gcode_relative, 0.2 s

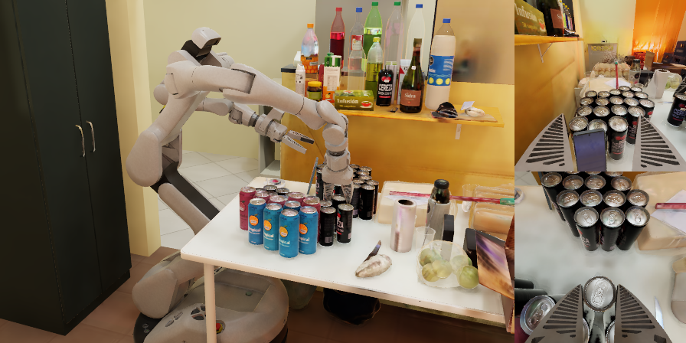R 552 -46 127, -1 42 -91, 100 1 0, 58. L 347 268 218, 93 2 -36, 1 -100 -2, 119. Base. Camera 859 -1687 837, -33 88 -34, 94 35 0

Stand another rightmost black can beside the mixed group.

T1 G91 G1 X0.0 Y-0.8 Z-4.6 A0.0 B0.0 C0.0 S52.0
T2 G91 G1 X0.0 Y0.0 Z0.0 A0.0 B0.0 C0.0 S118.7
